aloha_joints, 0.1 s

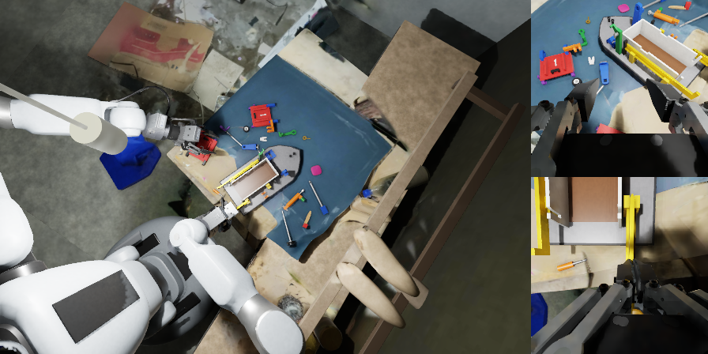R joints 15 77 -88 107 141 19 70, 364 36 47, 35 1 -94, 0 -100 -1, 5. L joints 13 -8 51 -108 -61 8 13, 463 259 140, 55 -53 -65, -70 -71 -2, 59. Camera 463 -40 1087, 8 11 -99, 81 -59 0
[0.235, -0.133, 0.885, -1.889, -1.056, 0.134, 0.226, 0.60, 0.270, 1.347, -1.536, 1.862, 2.459, 0.328, 1.217, 0.05]

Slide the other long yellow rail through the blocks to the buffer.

[0.235, -0.133, 0.885, -1.889, -1.056, 0.134, 0.226, 0.61, 0.273, 1.343, -1.531, 1.848, 2.465, 0.310, 1.207, 0.00]
